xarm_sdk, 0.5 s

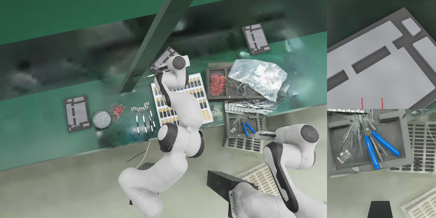R 328 -311 317, -1 -1 -100, 0 -100 1, 78. L 743 235 126, 35 13 -93, 39 -92 2, 21. Camera 203 229 1365, 20 2 -98, 12 -99 1
right.set_servo_cartesian([328.4, -311.1, 317.1, 179.3, 0.4, 0.0])
right.set_gripper_position(849)
left.set_servo_cartesian([743.0, 234.6, 126.2, 178.7, -21.7, 23.5])
left.set_gripper_position(225)

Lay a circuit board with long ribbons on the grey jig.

left.set_servo_cartesian([814.4, 224.4, 108.3, 180.0, -21.8, 13.2])
left.set_gripper_position(160)
